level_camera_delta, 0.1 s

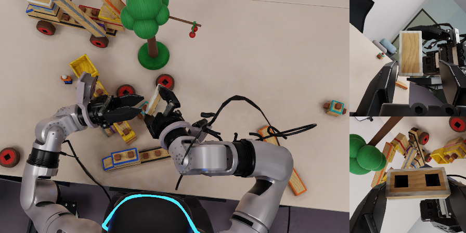R -42 708 231, -39 46 80, -45 66 -60, 63. L -82 711 227, 95 -26 14, -8 -68 -73, 48. Camera 917, 0 96 27, 100 0 0

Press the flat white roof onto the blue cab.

R498497501501500501460 L500500500500500500501
